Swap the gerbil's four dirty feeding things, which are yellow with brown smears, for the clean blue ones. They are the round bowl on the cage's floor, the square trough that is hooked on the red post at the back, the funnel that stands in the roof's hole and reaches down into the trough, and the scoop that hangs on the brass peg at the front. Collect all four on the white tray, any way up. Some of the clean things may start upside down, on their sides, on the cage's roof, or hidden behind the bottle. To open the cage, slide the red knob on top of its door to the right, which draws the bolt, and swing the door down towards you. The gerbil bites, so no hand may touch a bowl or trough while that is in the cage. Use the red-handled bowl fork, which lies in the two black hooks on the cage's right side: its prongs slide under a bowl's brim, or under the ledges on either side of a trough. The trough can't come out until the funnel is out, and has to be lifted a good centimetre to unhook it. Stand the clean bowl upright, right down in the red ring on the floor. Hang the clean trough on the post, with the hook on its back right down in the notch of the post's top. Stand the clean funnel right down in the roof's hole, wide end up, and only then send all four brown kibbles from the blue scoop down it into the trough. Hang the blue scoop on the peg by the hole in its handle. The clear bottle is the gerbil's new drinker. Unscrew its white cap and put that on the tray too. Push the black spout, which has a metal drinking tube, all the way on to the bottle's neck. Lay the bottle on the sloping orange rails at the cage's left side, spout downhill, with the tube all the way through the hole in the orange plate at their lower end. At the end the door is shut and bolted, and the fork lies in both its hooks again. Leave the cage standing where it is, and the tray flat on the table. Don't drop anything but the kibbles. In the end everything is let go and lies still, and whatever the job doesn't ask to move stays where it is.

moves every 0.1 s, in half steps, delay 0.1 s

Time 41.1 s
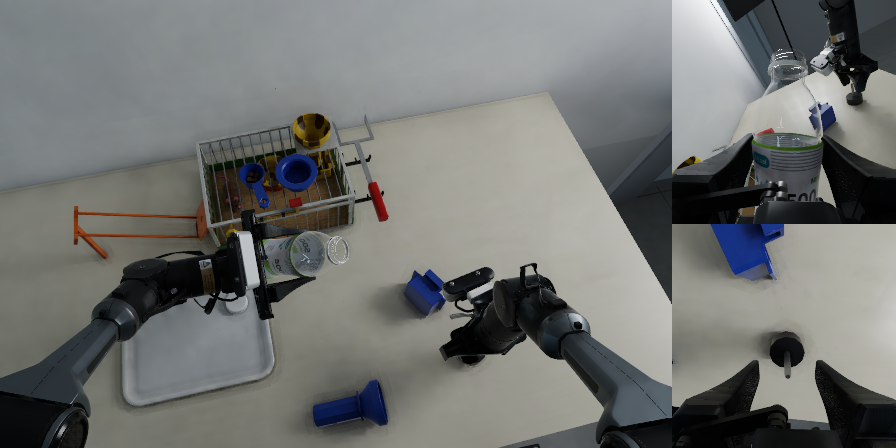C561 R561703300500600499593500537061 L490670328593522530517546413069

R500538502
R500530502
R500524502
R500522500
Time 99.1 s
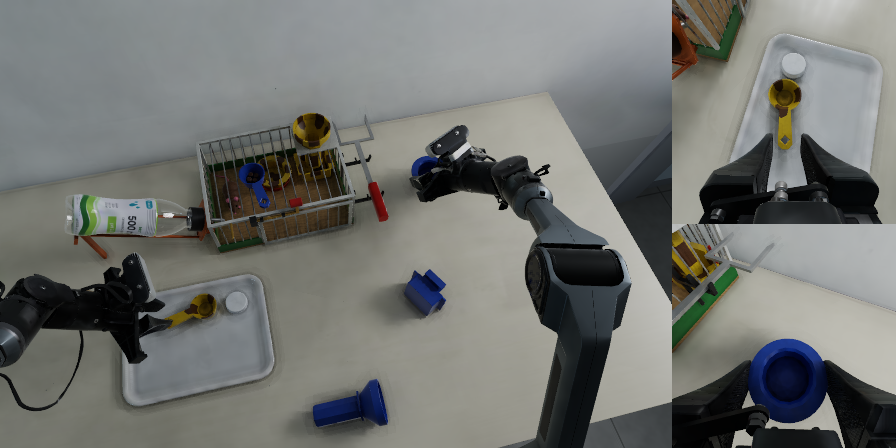C561 R548704390456570556578500562076 L426701312546586521545498411032

R503526496
R501524496
R499526496
R499520496
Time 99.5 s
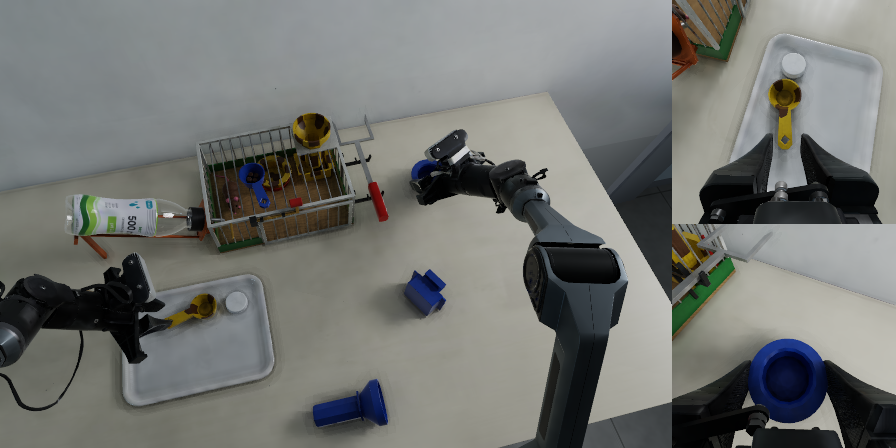C561 R548707390456571556578500562076 L426701312546586521545498411032

R499516496
R499512494
R499508494
R499508494
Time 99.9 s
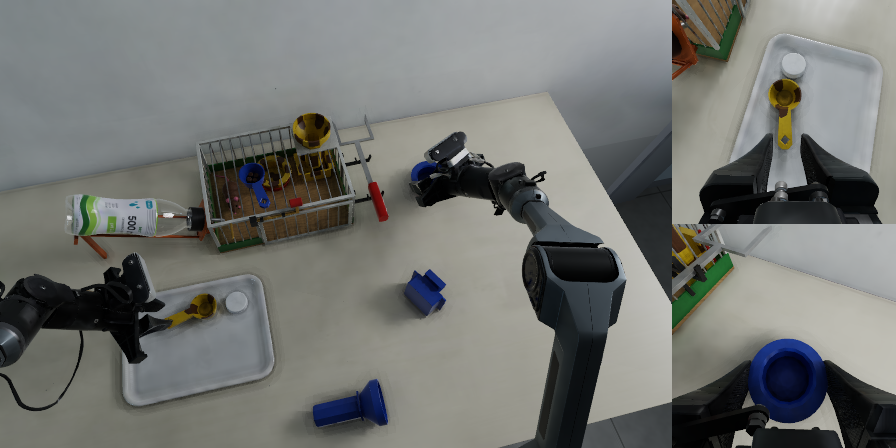C561 R548708390456571556578500562076 L426701312546586521545498411032

R499508496498500498515
R498506498498500498515
R498504498498500500510
R496502497
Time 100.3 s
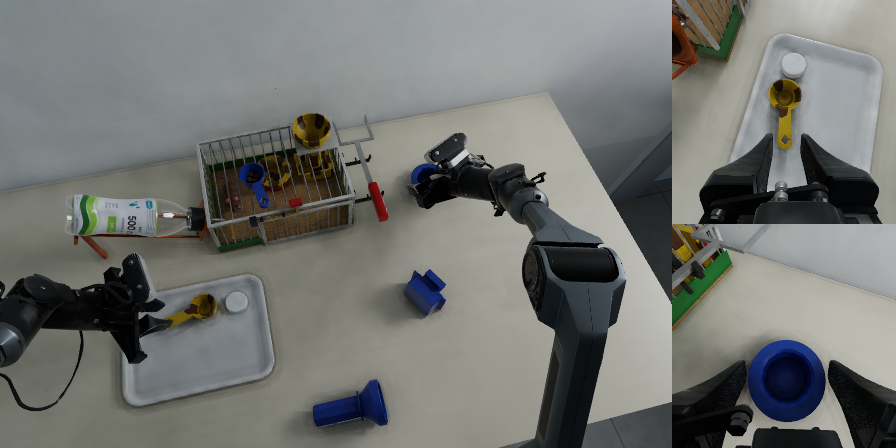C561 R549709390457571556579499562090 L426701312546586521545498411032

R496502497
R498502498
hold
hold
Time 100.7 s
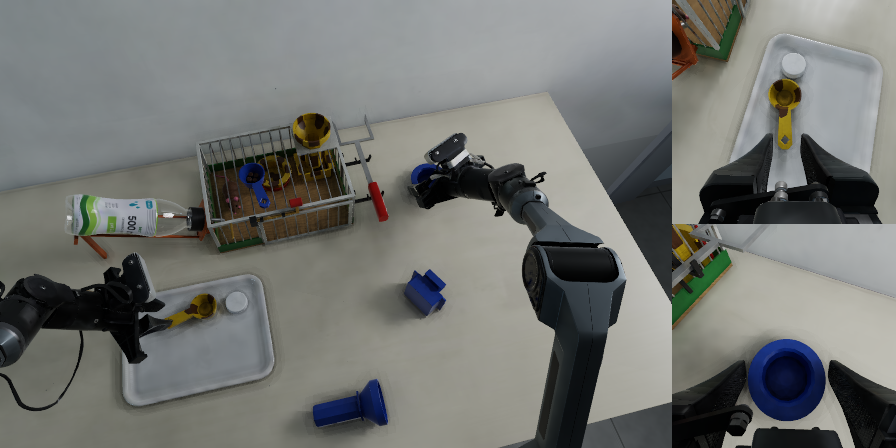C561 R549709389457571555579500561090 L426701312546586521545498411032

hold
hold
R503492494 L496496499500496502500
R509484487 L491492496499492504500
R518464471 L481484492498480508500
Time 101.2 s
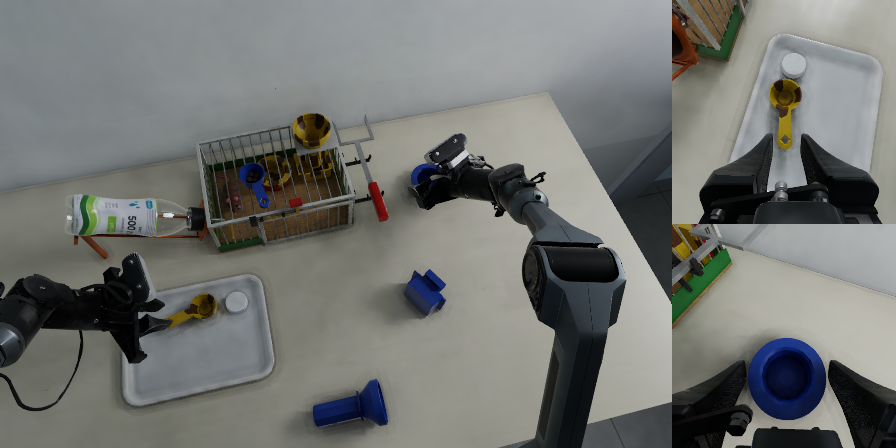C561 R549709389457572555579500562090 L425700312545587521545498411032

R528438461502502498500 L472478488500470512500
R526442470 L476484489500474510500
R493444493505504497500 L478484490500474510500
R460450509505506497500 L476484489502472509500
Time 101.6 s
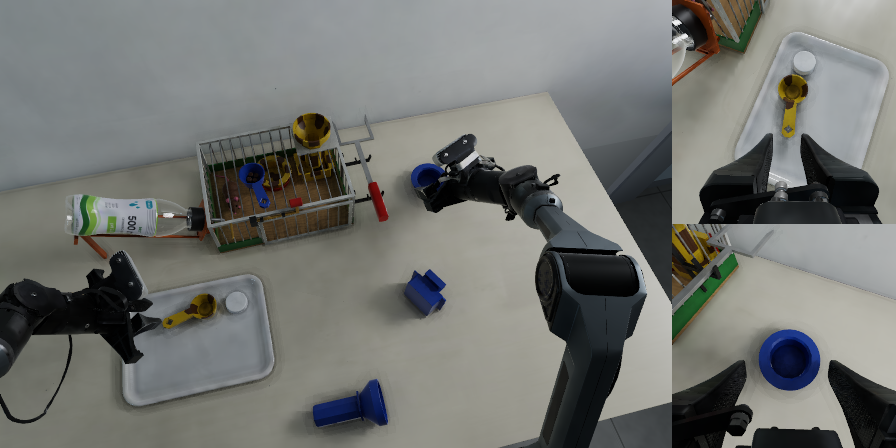C561 R552702384459572556580499560090 L422696311538589527556501417032

R442450517505510497500 L474482487502468509500
R430440525509508498500 L474478489504468509500
R433430532515510499500 L474476489507468507500
R436426535516510499500 L474476487507468507500
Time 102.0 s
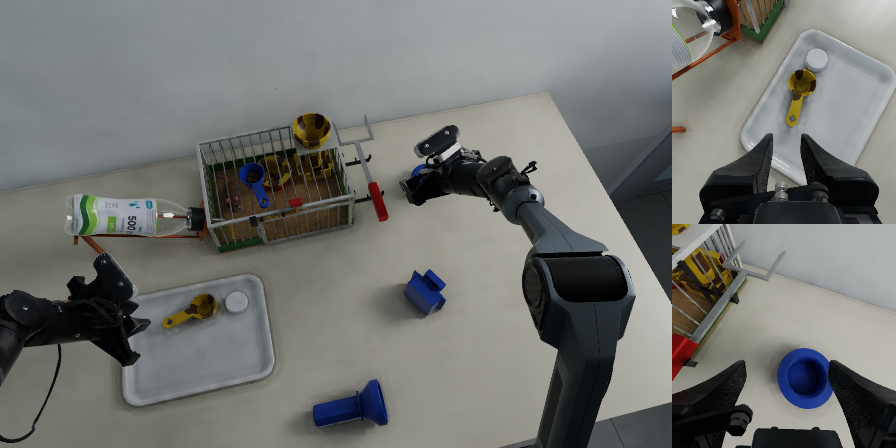C561 R542697386462573557582497558090 L419691309529590533569505427032

R460442527514508501500 L483486491505478505500
R461440523514508503500 L483486493505478505500
R453436522515506505500 L481482490507476503500
R442424526519508506500 L480476488509472504500
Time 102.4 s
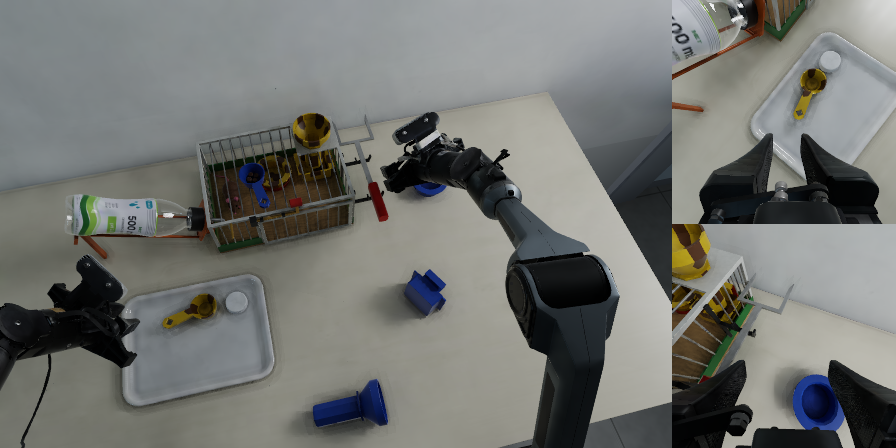C561 R533691389464570562584494554090 L416687307522589540578509438032

R457438520517506505500 L485484493507480503500
R450438515517504507500 L485482493509480504500
R444436514517504507500 L483480491512478502500
R436428514519506510500 L481474490514472503500
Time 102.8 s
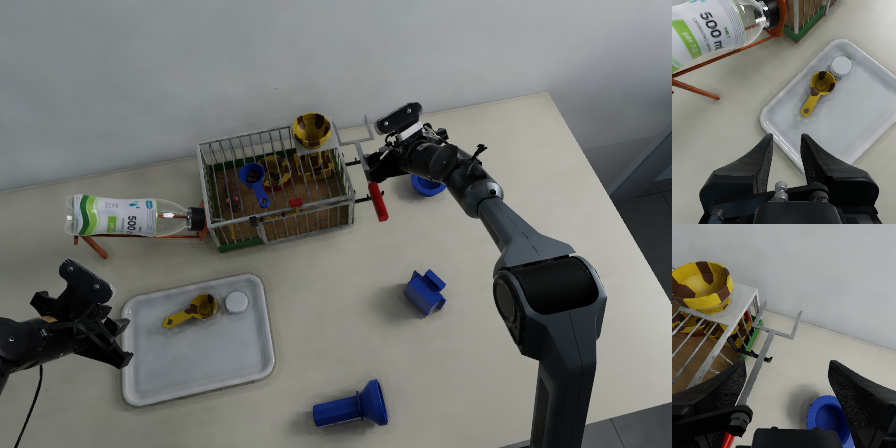C561 R525684391464565567585493552090 L413683305515587546585513448032

R455438512515504507500 L487482495510480502500
R448444506515504509500 L487480493510480500500
R438446502514504511500 L485476491514478501500
R428442503516504513500 L484472489516474499500
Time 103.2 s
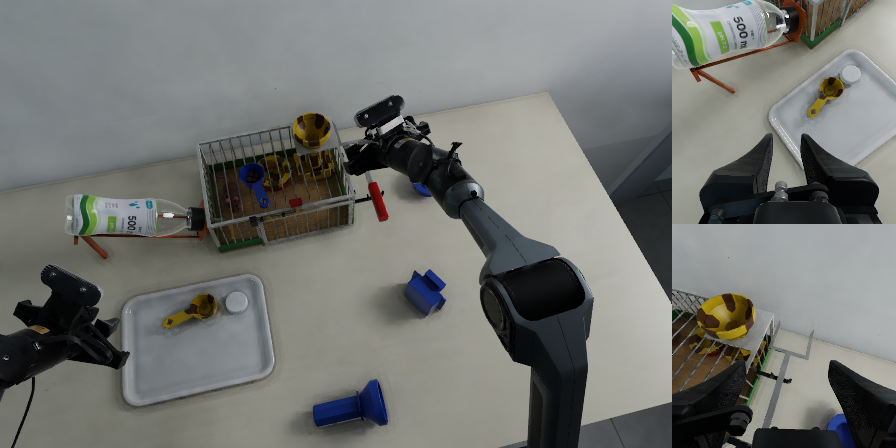C561 R515678392463559572587494549090 L411678303508584553591516461032

R416452494515502515500 L482466488519472497500
R413466487511500514500 L482464488521472498500
R425478488510500514500 L484468489521474498500
R443490489506500511500 L484462487525472497500
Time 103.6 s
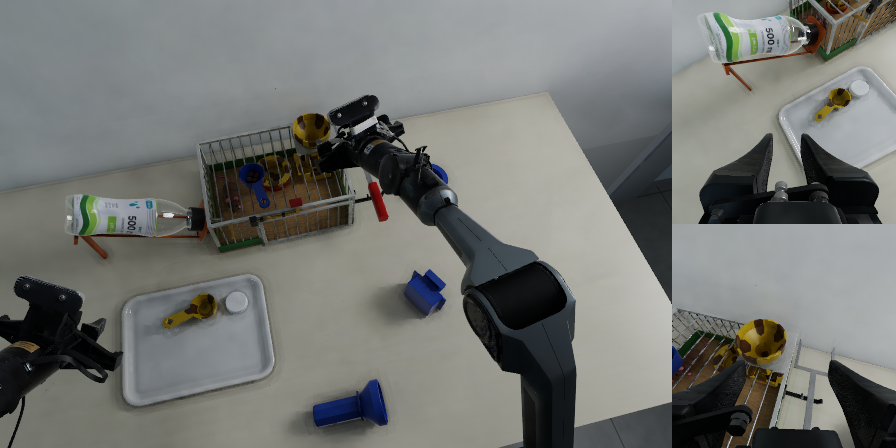C561 R502674390460553574587497549090 L409673301501579561595518475032

R455498491505500507500 L485456485528470493500
R478498500 L485448481532470490500
R491496502 L485446481535470488500
R499494506 L490450480535472488500
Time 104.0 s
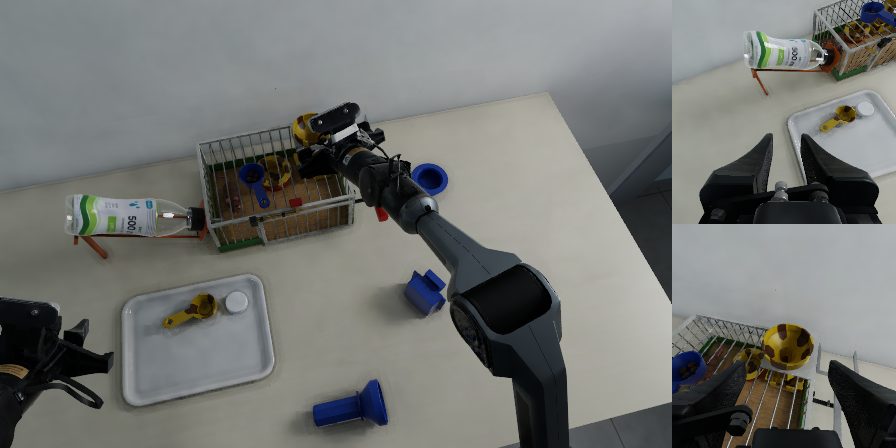C561 R495675388458552575587500549090 L407666298493569572599516494032

R499490506 L491456482533476488500
R499490506 L492464486526482491500
R499490506 L496470489524486490500
R499492504 L498474491520490492500
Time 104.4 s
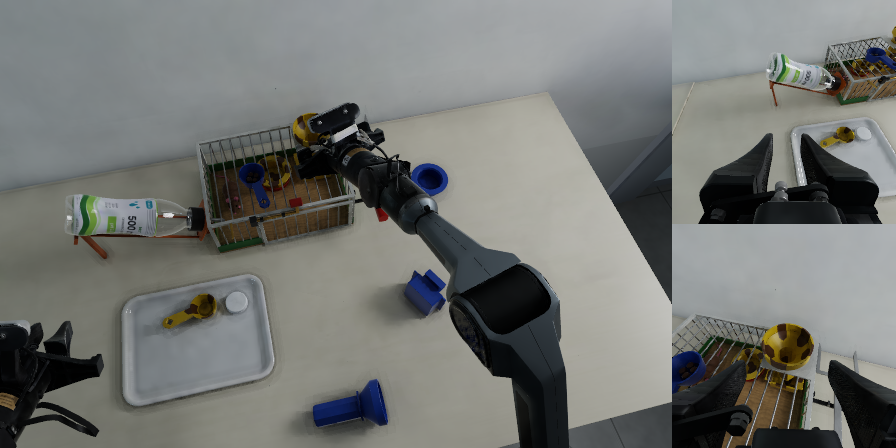C561 R495675388458551575587500549090 L405659295486558580599510510032

R499494504 L499478494518492493500
R500496502 L499480494515494495500
L499482494515492495500
L499484494515494497500
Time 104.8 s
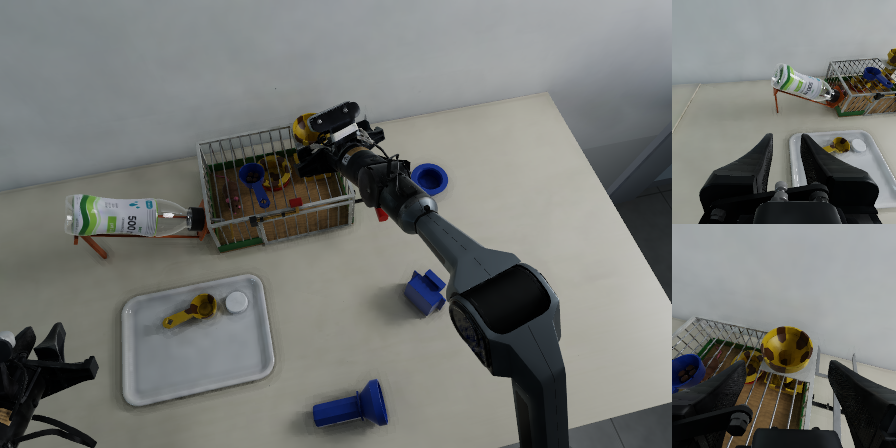C561 R495674388458550576587500549090 L405655293484552584599504516032

L501484494515494495500
L500488498513498498500
L502492502509498498500
L501496504
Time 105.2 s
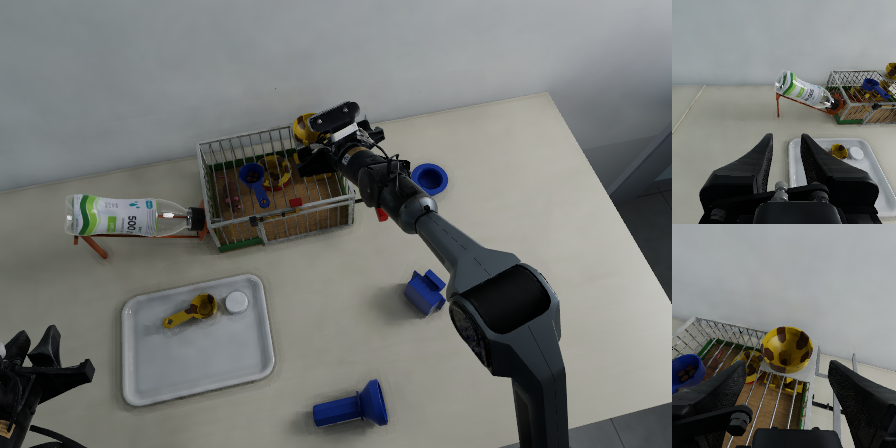C561 R495674388458550576587500549090 L405653292482547586598501519032

L501496504
L501496504
L501498504
L502498502
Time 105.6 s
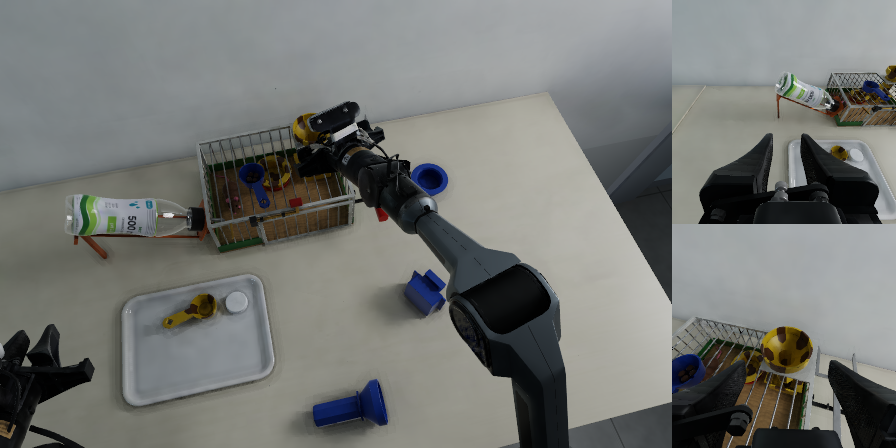C561 R495674388458550576587500549090 L405653292482546587598500520032

hold
hold
hold
hold
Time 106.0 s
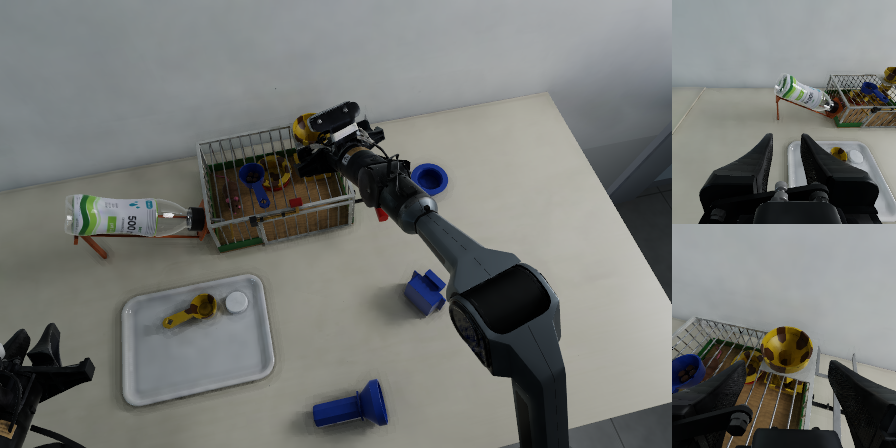C561 R495674388458550576587500549090 L405653292482545587598500520032

R497502504
R496506509
R490514519
R485522526
R481530533
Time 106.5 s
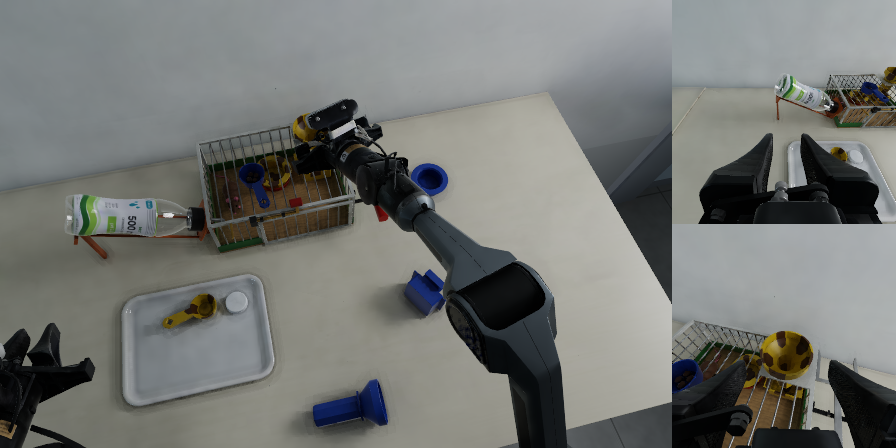C561 R493674391458549576587499549090 L405653292482545587598500520032

R481536535
R479536533
R480534531
R486528522
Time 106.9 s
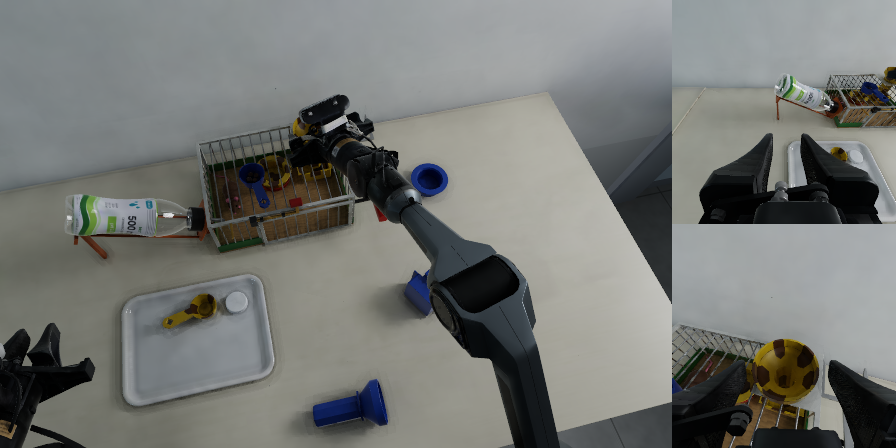C561 R490679397458549577587499549090 L405653292482545587598500520032

R489522514
R495514505
R498508500
R499506496
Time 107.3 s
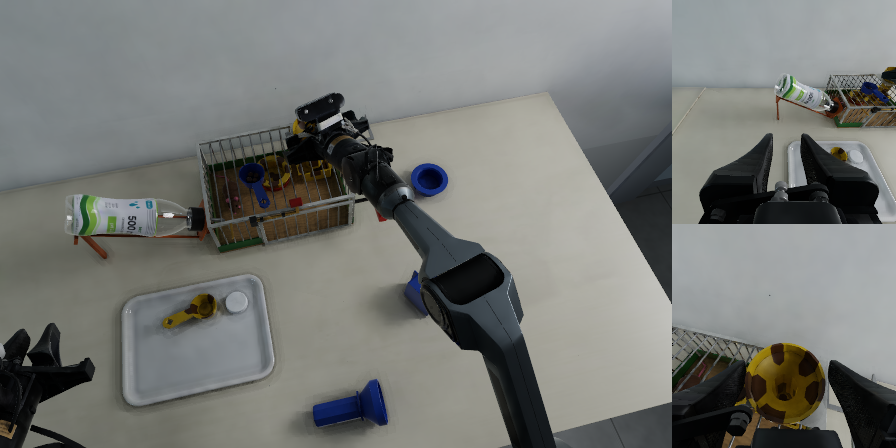C561 R489681400458549576587499549090 L405653292482545587598500520032

R499506496
R499506496496500499467
R499506496496500499467
R500506498498500500482
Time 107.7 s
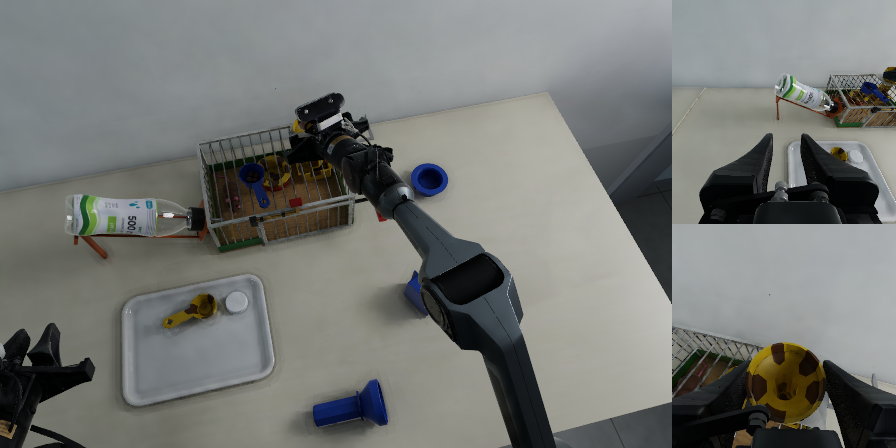C561 R488681400458550576587499549074 L405653292482545587598500520032

R502506498498500500486
R504504499498500500486
R502506500498500500486
R504500501
R502492498
R502476498
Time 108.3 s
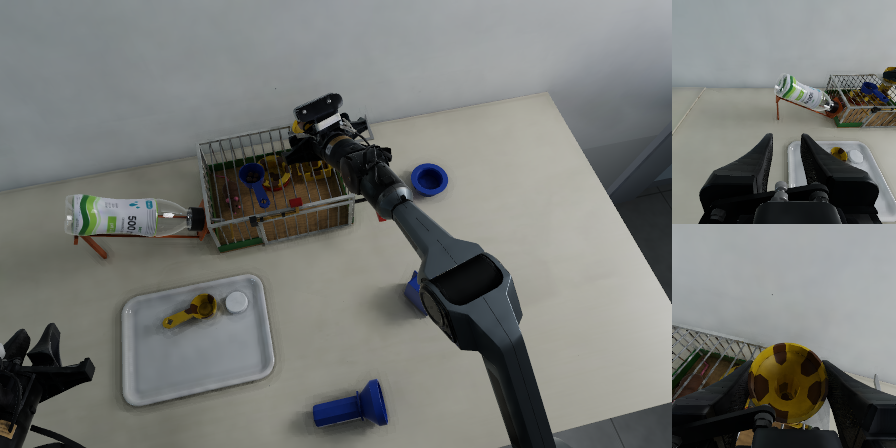C561 R488681400458550576587499549072 L405653292482545587598500520032

R502460498
R502444498
R502432498
R500420498
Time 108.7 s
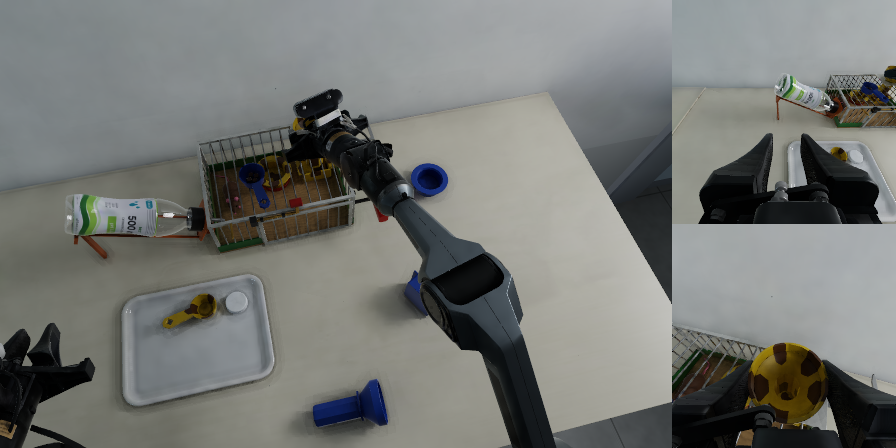C561 R488679400458552574587500549072 L405653292482545587598500520032

R501412496
R500410498506500503490
R500410498505500505490
R500414498506500503490
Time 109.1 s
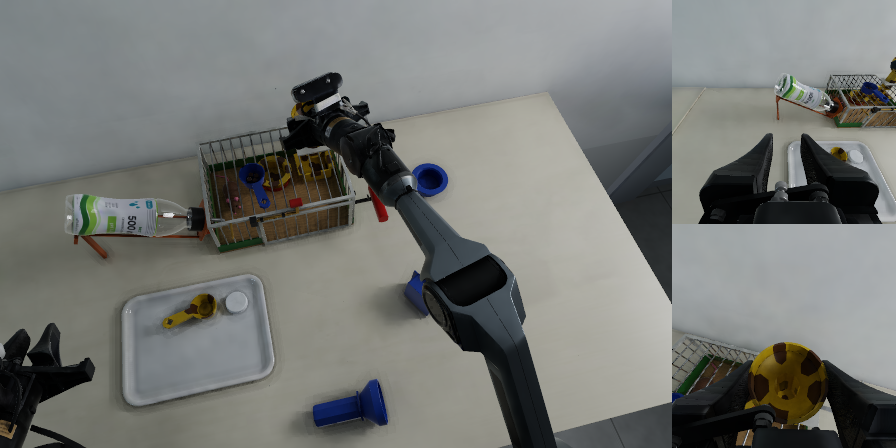C561 R488670400458553574587500549072 L405653292482545587598500520032

R500418498506500503490
R500430498506502503490
R500446498506502503490
R500466500
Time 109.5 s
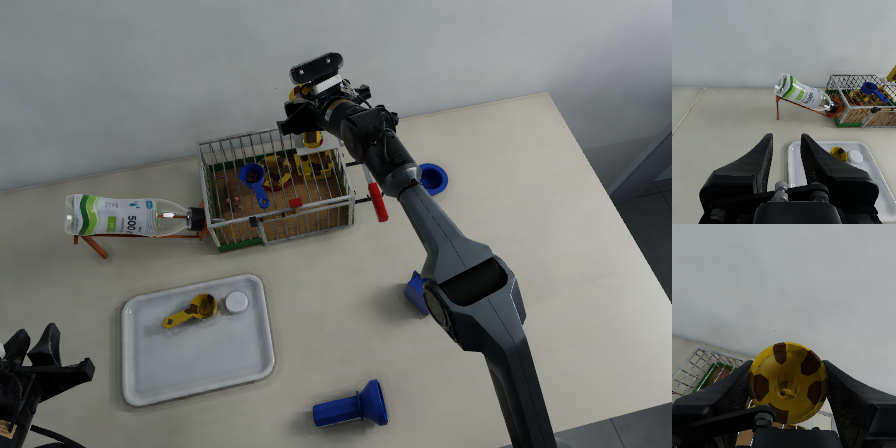C561 R488660400458552574587500549072 L405653292482545587598500520032

R500476500
R498476500
R498478502
R498480502
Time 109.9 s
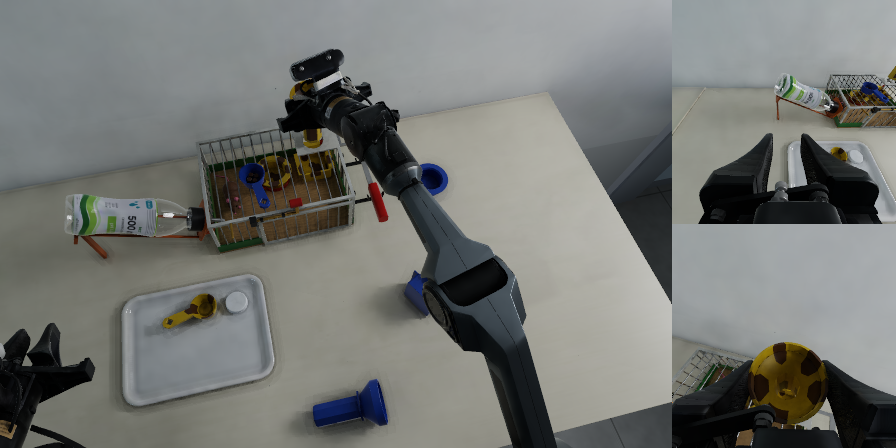C561 R489659399458552574587500549072 L405653292482545587598500520032

R498480502
R498484502
R498486500
R498488500
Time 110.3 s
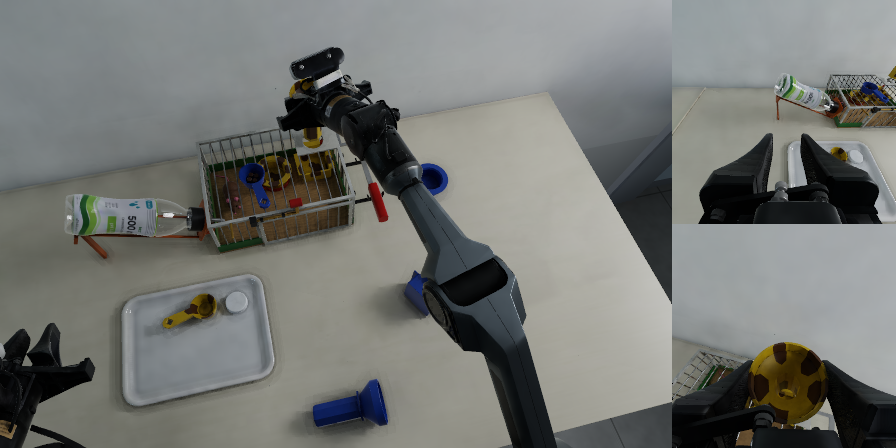C561 R489658400458552575587500549072 L405653292482545587598500520032

R498490500
R498492500
R498494500
R498494500
R500496500
R500496500
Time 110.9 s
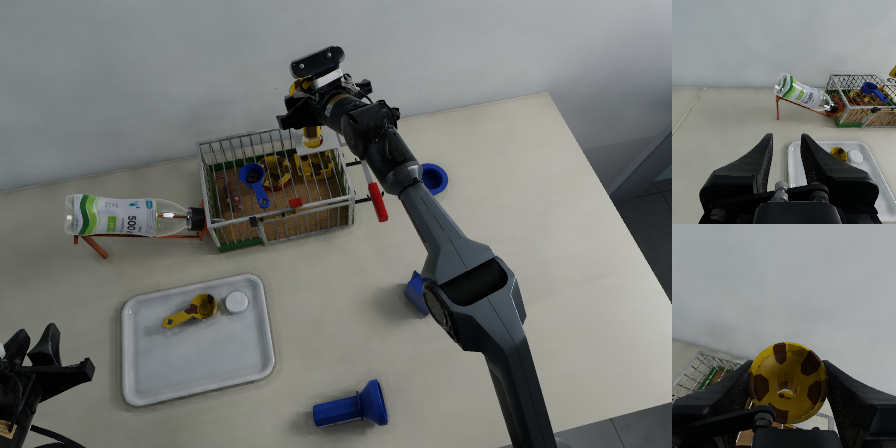C561 R489658400458551575587500549072 L405653292482545587598500520032

hold
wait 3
R487502493498494502490
R472500487497490506490
R448496472499482506490
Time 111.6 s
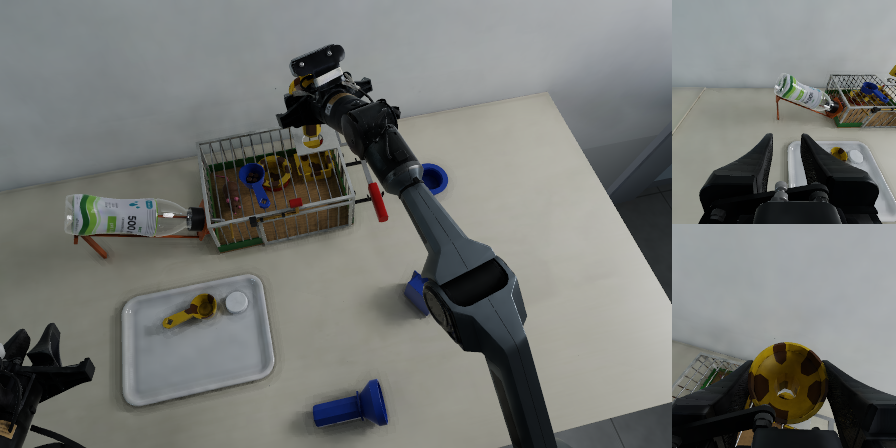C561 R488656400457550576587500549072 L405653292482545587598500520032

R430498460499476506490
R423498457499474506490
R422494450499474504490
R424492449501474504490
